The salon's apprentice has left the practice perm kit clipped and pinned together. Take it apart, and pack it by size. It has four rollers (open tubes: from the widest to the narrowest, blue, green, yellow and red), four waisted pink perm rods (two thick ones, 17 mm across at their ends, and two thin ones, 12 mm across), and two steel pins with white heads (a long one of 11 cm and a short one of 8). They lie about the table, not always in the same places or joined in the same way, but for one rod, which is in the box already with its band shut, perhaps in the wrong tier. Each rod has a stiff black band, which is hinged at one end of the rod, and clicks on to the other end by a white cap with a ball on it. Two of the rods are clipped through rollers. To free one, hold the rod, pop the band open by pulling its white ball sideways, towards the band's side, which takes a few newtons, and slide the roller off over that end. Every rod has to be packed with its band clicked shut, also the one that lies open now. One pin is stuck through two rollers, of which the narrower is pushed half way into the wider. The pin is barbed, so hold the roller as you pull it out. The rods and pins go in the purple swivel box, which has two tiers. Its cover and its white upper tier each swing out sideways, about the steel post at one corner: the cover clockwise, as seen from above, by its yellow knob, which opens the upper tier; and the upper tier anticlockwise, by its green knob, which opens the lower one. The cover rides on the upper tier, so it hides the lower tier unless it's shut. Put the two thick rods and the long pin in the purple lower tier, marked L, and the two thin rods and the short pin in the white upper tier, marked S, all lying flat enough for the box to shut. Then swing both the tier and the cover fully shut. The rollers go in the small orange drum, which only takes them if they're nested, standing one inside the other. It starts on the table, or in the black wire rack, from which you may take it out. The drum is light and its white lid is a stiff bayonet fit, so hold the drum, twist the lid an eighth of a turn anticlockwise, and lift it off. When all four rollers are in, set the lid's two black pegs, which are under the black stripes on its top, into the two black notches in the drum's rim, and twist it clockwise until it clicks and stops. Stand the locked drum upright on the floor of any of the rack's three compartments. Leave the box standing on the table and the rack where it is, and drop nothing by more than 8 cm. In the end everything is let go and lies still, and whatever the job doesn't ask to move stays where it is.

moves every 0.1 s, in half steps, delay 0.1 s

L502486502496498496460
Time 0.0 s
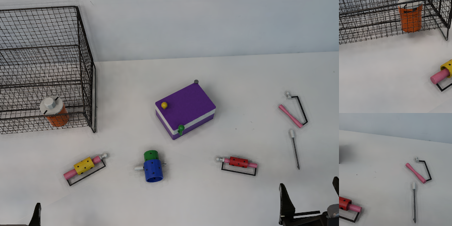C561 R567659296497532595599487508100 L420663288496538592599514499100

L502472506490498493460
L503458516481494487460
L503452524471492482474
L502452538465486478487
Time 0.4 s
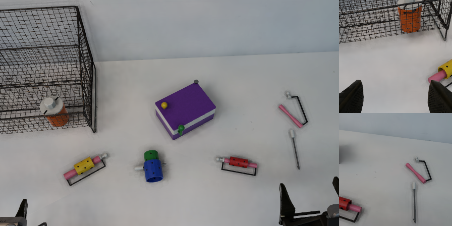C561 R567659296497532595599487508100 L420658290496547588600510499044

L503456548463484476500
L505464562463480478500
L504470572463478480500
L505476588467478486500
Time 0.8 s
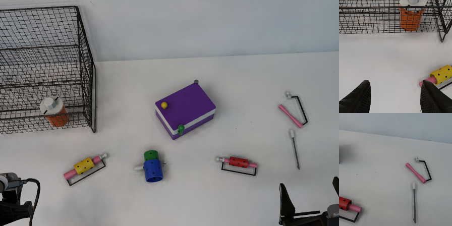C561 R567659296497532595599487508100 L421651299495565575600498508041

L507482599468478490500
L512492613472480491500
L512498621474482495500
L515512629478484497500
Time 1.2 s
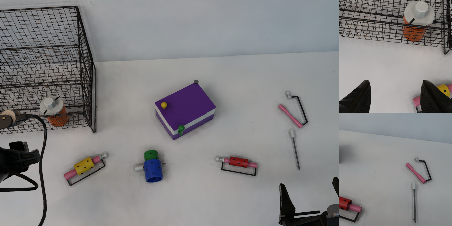C561 R567659296497532595599487508100 L422649317491578562598496520041

L517524633480484497500
L517532623484486497500
L516538611486488499500
L513536585488492499500
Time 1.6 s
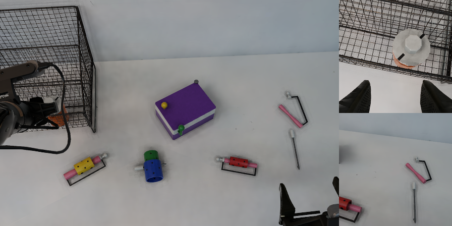C561 R567659296497532595599487508100 L425654338487584552596497528041

L511530563492494502500
L506518534496496502500
L503508514
L500502504
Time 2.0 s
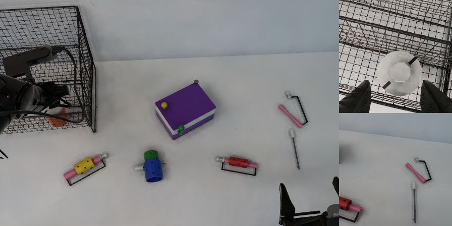C561 R567659296497532595599487508100 L426658346486586549595498530041

hold
hold
L499514510
L499526516498502500500
L499540522
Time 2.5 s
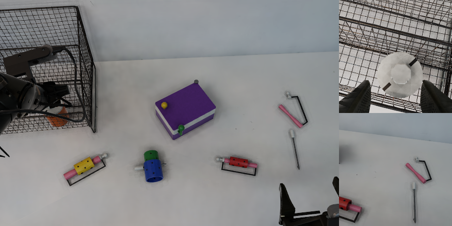C561 R567659296497532595599487508100 L426660346485587547595499531041

L498544530502506500500
L498542532504506498500
L495540528504506498500
L495528518
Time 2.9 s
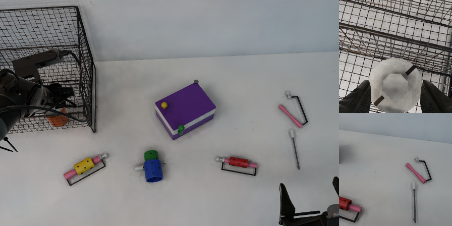C561 R567659296497532595599487508100 L427666350487587548596499529041

L498516508
L498508504
L498504502
L498504502500500500460
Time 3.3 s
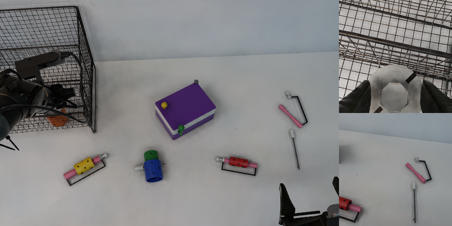C561 R567659296496532595599487508100 L426669351487586549596499528041

L498504500500500500460
L498504500500500500475
L498504500500500500480
L498504500500500500480
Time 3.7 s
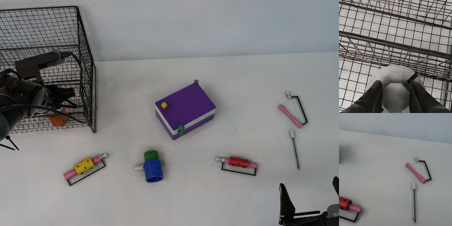C561 R567659296496532595599487508100 L426669351487586549596499528021

L500504498500500500480
L500504498
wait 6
R498482506502498496500 L500488498
R497466512506496494500 L500474496
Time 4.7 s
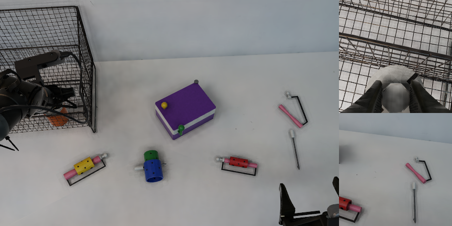C561 R567659296497533594599486508100 L426669352487586549596498527021

R485462525505486484475 L500444496
R472464537503478478475 L500416496
R446480543504464470488 L502388502
R423490546504452468500 L504372504508498498490
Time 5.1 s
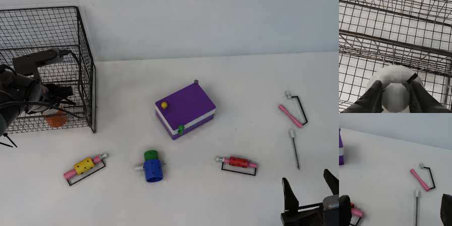C561 R563656300489535593596478519076 L426662350486588546596501527021

R394504532506440470500 L502382502506498498490
R373512519505430474500 L502394500
R358528494499424482500 L502424498
R349544472493420488500 L502448498506500496490
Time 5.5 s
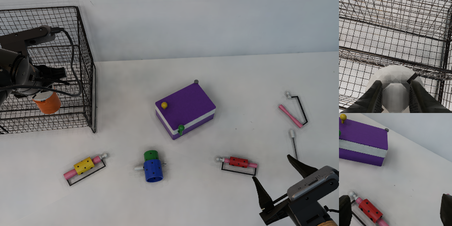C561 R545660303462539584577464552076 L426649351486587546596501528021

R350548452484420497500 L510456493506508498490
R353548440480420505500 L519454489508514498490
R359540440475426509500 L531448478508524500490
R365534445473432513500 L542446468506532502490
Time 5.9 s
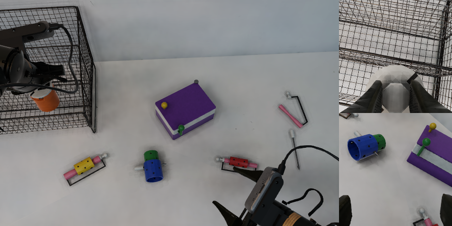C561 R523670295432549554545470584076 L427646349489587548598501522021

R374534453471442512500 L565448453506550504490
R382540458471446514500 L581450442504566506490
R398544464473456513500 L596460427504580508490
R410544469475462513500 L604468419503590510490
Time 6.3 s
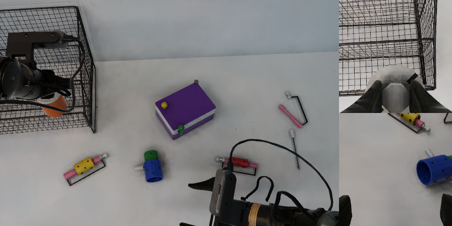C561 R504678289418552522518488598076 L438642341502587549599504489021

R433536476479472509500 L609482414501596512490
R451530483484480507500 L607492414501598512490
R471516488490488505500 L605506411501600510490
R484506493494494504500 L601514411502600506490
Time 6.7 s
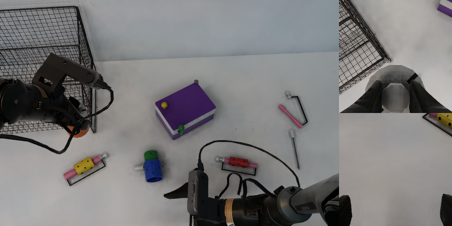C561 R496683286414551507506497600076 L454644327521589541579510439021

R490500495 L599526409502600504490
R492498498 L597534407500600502490
R494500498 L593546403498600498490
R496500500 L589554401496600496490
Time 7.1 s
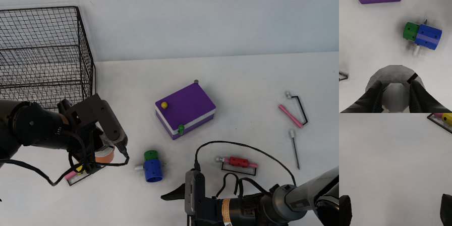C561 R495683286414551506506498600076 L469652312536590522534509406021

R496498498 L584562398492596492490
L578566398491592489490
L563560407489578487490
L553554415489566487490
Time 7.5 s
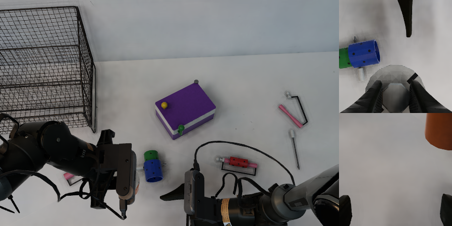C561 R495683286414550505505499600076 L480665297544590496484504401021

L540540434489548489490
L531532448489536489490
L524528469492522492490
L517528481494514492490
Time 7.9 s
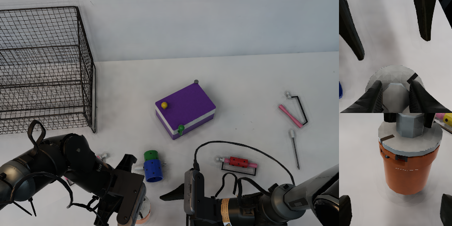C561 R495683285414550505505499600076 L483674287544588481463498407021

L515526491498506494490
L514524499500502494490
L514510503
L514498503
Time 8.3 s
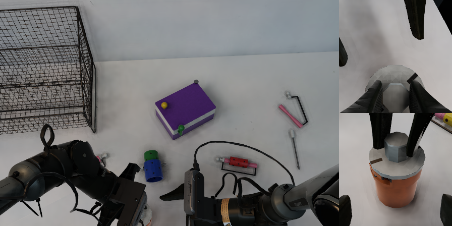C561 R495683285414550505505499600076 L484679286545587479461498408021

L510498501
L510498501
L510498499
L508498498
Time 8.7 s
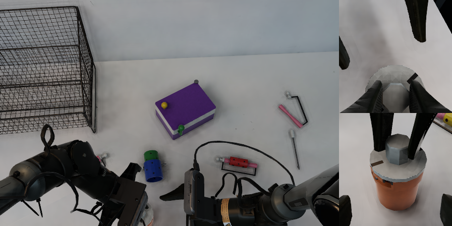C561 R495683285414550505505499600076 L484679286546586479461498408021

L506498498
L504498500
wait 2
R484510501
R468518502
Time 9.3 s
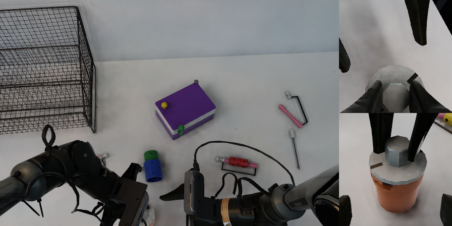C561 R494683285414550504505499600076 L485679286546586479461498408021

R454526504
R448528507
R449526509
R453524510
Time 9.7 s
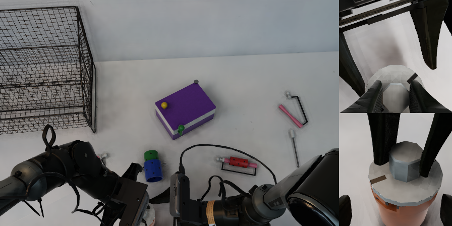C561 R486688285414550503504500600076 L485679286546586479461498408021

R472516508
R488508505
R498504506504502500460
R500502506504502500460
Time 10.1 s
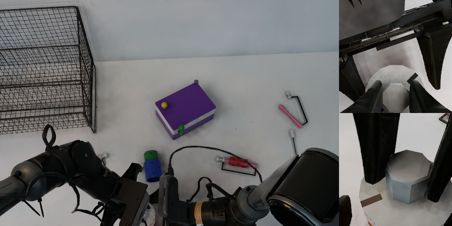C561 R482690285414550504504500600061 L485679286546586478461498408021

R500502504502502500460
R500502498502498500460
R500502498502498500460
R500502498502498500460
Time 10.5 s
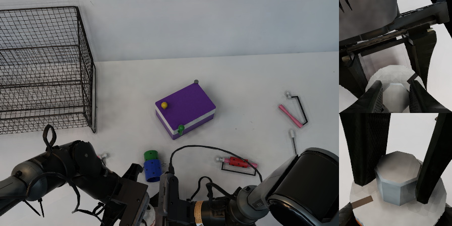C561 R482690286414550505506500600053 L485679286546586478460498408021

hold
hold
L500500502500486500490
L500500502500472500490
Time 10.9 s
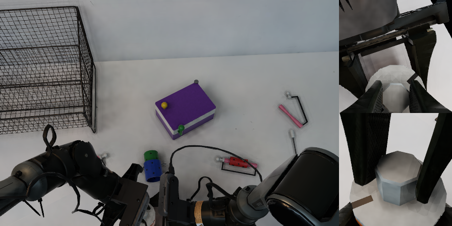C561 R482690286413550505506500600053 L485679286546586478460498408021

L500500502500456500490
L500500504498444500490
L500500504498440500490
L500500506498438500490
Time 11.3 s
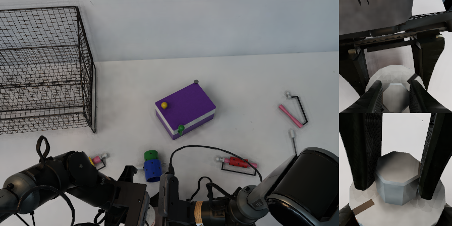C561 R482690286413550505505499600053 L485679286550586490483499401021

L500500506498438500490
L500500504498438500490
L500500506498438500490
L500500506498438500490
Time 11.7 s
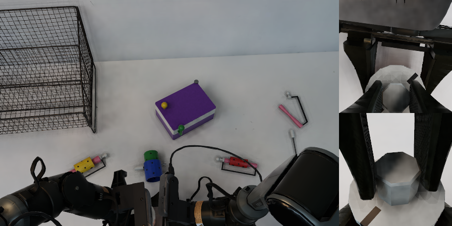C561 R482690286413550505505499600053 L485679286549587506515498401021

L500498506500442498490
L500498506500446494490
L500500504500464494490
L500500504500480496490
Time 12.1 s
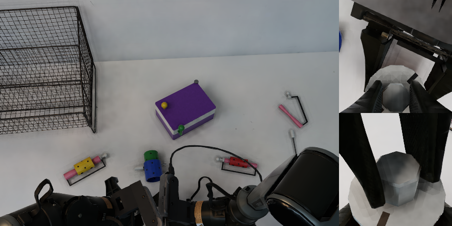C561 R482690286413550505505499600053 L485679287546587519541498409021

L500500504500490498490
L500500504500492498490
L500492504500492498490
L500486504500494498490
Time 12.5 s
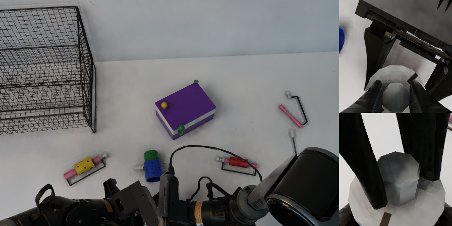C561 R482690286413550505505499600053 L485679287546587520541499409021

L500474504
L500464502498498496490
L502452502
R504500504 L504444504502502496490
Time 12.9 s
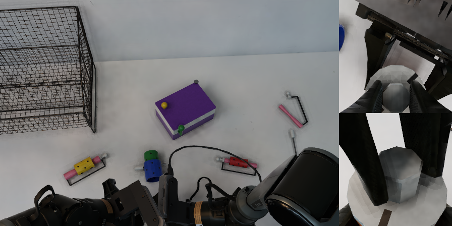C561 R482690286413550504504498600053 L485677286545587519542498409021

R504500504 L504456504
R504502504 L500472500
R502500502 L496488498
L496490498
